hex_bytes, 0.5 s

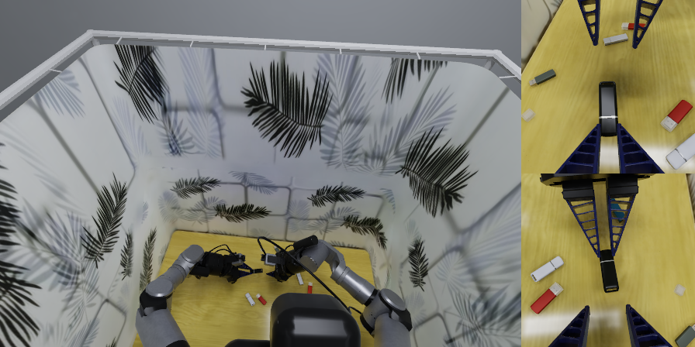R 49 1121 483, -63 76 14, 6 -13 99, 36. L -27 1164 492, 85 53 8, 4 10 -99, 17. Camera 1251, 1 73 68, 100 -2 0

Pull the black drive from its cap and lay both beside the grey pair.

8067F983382380E7A6A7489083681C7D484F8D5FFF
